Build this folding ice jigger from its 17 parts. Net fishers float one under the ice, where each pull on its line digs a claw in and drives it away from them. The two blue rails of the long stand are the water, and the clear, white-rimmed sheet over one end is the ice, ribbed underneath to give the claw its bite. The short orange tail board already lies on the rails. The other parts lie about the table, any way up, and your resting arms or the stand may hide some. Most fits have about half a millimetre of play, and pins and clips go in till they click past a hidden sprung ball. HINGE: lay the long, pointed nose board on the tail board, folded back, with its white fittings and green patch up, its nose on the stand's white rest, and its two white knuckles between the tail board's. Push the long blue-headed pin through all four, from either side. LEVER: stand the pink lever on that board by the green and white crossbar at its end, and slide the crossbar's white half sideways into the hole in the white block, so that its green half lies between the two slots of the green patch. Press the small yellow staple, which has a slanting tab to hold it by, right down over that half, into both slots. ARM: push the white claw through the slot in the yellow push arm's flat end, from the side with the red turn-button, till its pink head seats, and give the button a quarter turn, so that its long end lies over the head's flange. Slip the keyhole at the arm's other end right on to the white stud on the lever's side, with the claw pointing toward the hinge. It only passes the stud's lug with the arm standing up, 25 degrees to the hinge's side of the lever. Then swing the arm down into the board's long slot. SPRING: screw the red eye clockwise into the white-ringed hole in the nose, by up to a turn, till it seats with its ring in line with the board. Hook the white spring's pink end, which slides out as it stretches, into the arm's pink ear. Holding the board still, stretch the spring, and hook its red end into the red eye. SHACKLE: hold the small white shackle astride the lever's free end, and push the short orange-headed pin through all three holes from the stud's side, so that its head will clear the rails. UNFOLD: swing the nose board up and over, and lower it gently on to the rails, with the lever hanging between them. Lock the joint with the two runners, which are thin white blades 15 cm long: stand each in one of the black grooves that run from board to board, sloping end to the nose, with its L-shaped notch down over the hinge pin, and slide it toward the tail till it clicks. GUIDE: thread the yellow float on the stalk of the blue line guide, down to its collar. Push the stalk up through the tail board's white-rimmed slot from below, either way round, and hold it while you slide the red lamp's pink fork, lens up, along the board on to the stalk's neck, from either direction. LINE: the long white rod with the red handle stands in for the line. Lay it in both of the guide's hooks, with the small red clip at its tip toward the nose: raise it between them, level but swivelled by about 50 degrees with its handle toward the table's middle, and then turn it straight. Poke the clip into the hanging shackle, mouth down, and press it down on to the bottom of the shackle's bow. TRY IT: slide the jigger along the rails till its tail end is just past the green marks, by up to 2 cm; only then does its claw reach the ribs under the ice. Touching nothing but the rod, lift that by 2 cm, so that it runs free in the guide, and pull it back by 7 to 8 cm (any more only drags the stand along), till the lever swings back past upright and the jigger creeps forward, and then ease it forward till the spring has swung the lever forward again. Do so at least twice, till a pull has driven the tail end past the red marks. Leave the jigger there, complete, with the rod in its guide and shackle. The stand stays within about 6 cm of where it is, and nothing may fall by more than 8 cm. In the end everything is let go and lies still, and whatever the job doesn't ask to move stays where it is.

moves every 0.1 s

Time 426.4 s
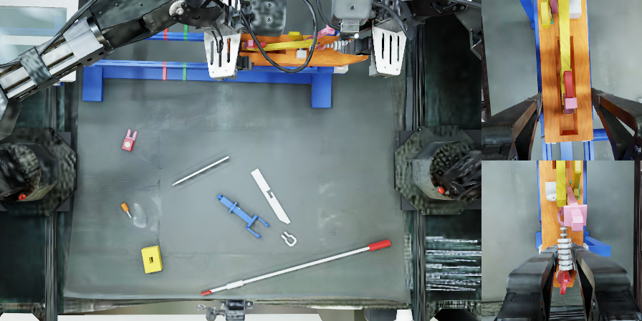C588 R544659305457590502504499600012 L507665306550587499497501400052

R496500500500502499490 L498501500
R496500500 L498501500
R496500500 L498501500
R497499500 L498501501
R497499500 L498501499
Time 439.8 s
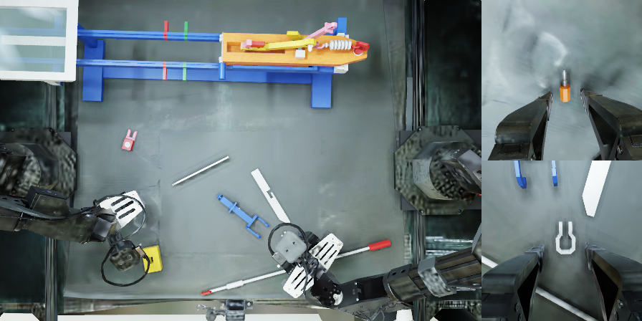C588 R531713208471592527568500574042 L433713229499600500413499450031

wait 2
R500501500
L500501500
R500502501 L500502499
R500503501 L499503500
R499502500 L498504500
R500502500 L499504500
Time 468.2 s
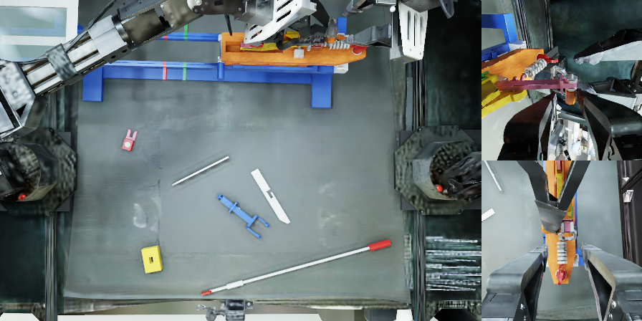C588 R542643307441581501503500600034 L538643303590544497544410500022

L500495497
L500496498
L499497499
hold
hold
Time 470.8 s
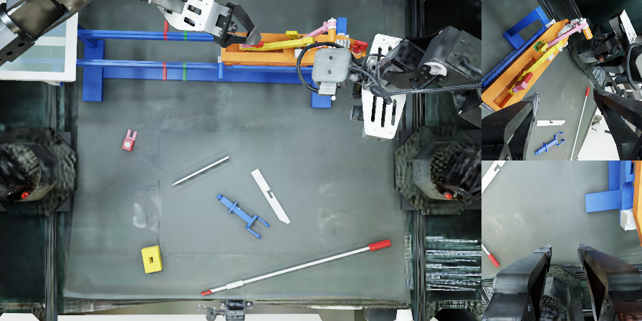C588 R550660277488599491518511598027 L503636302579562494549432446060

R510525474501502477500 L460505510515511510500
R511523478503503477500 L459506511515511510500
R511521482505503477500 L459506511515511510500
R510518485508502478500 L459506510514511511500
R510516488509502479500 L459506509513512512500
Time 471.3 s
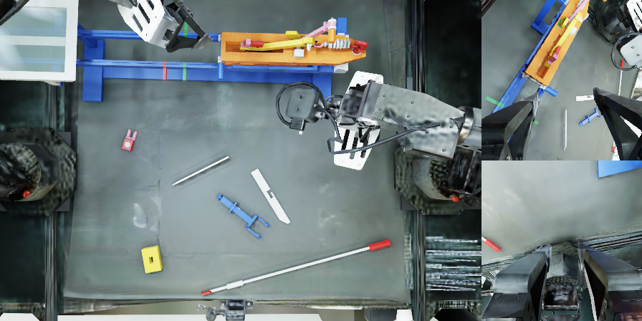C588 R554670268521598497526498597027 L485635303568573497545455423060

R509512491511501480500 L458506510513512512500
R507509495512501480500 L458507510512512512500
R505505498514501482500 L457506510511512513500
R503503501515501483500 L456506510510512513500
R500499502511500490500 L471507508506507510500
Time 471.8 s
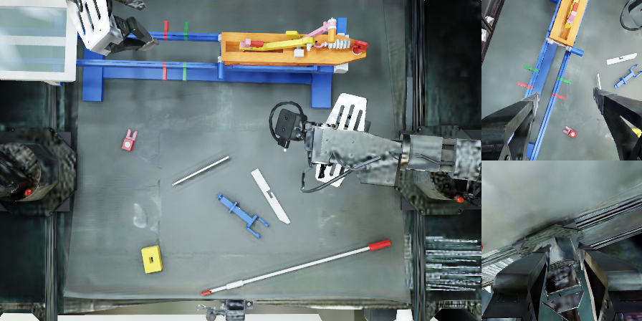C588 R557674265547588511526475593027 L468634304555583499533477409060

R499498504512499491500 L471506509505507510500
R499497506515499490500 L466507508506510512500
R498497504512499492500 L472505509505507509500
R497496505513499492500 L470505509504507509500
R496494507515499491500 L465506509504510512500
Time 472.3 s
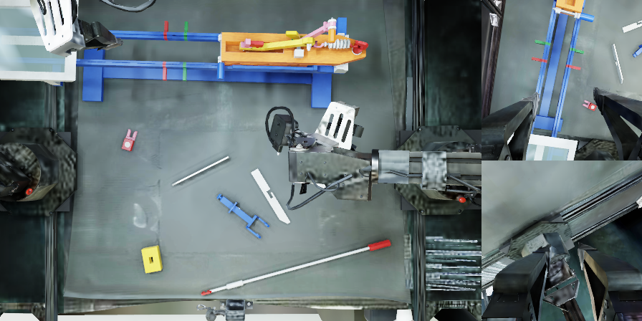C588 R557675267560576526520455587027 L454634305543590502521492402060

R497494507513499493500 L471507508503508511500
R495494507514497494500 L469505508502508511500
R494493509517497494500 L465504509503509511500
R494493508515497495500 L468503510502507510500
R493491508516497495500 L467503509501507511500
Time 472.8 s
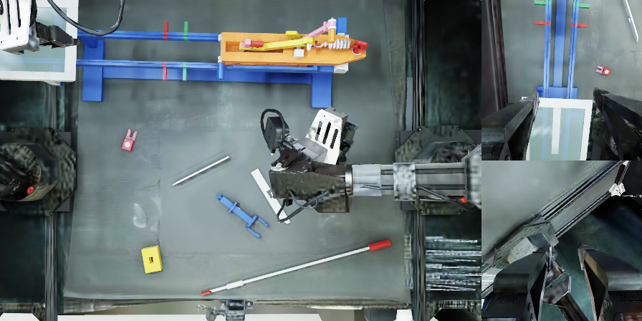C588 R555675269566562541512437577027 L439634306529596502506500400060

R492490510517497496500 L463503509501509512500
R491491509516497497500 L467502508501508510500
R490489510518496497500 L481502508500503506500
R487488512521495497500 L493505507498500504500
R485486514523493498500 L499505506498500502500
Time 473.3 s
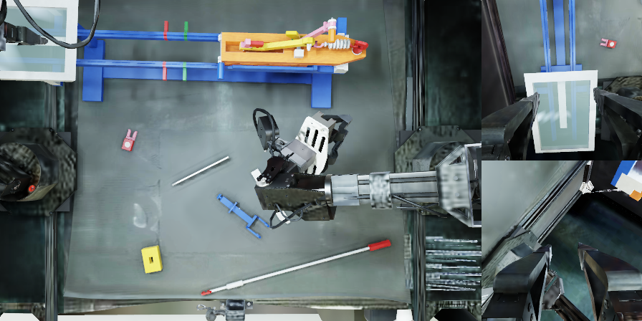C588 R552673273568548555504422562027 L430633307520598502497502400060

R484486513524492498500 L500504507
R481485513524492500500 L500505506
R481484513524491501500 L500504507
R480484514524490502500 L500504505
R480483514524490503500 L501503503
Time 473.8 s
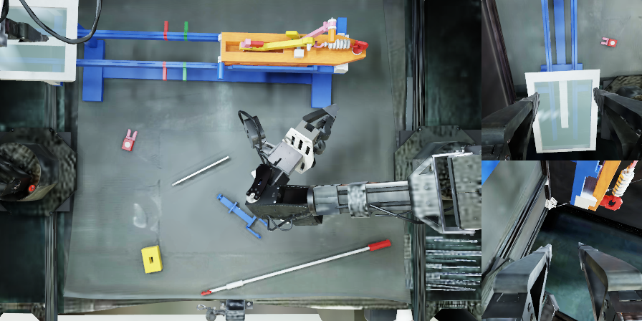C588 R545670280560523577496405531027 L430634308519598500497501400060

R480483515523489504500 L501501501
R480484515522489504500
R486487511516492503500
R492489511511494503500
R496490511509495503500
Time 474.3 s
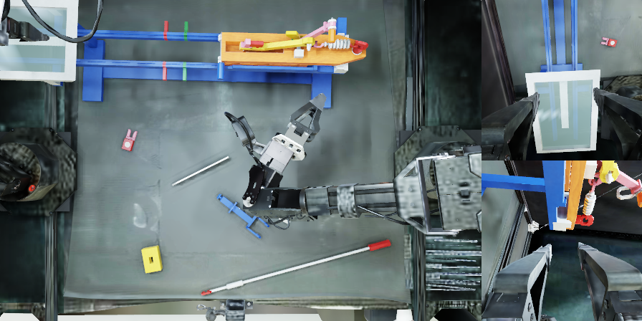C588 R538667285550507586497401510027 L430634308519598500497501400060

R498491513508496502500
R500491513507497502500
R500491512507497502500
R500491511507498502500
R500491511506498503500
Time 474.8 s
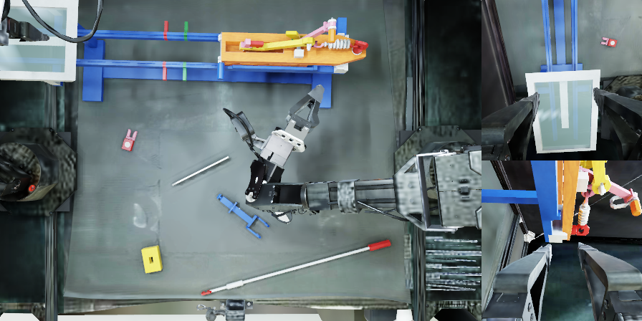C588 R537666289546503589498400504027 L430634308519598500497501400060

R501492511506498503500
R501492508505499502500
R501492505504499502500
R501492503504499501500
R501492502504499501500
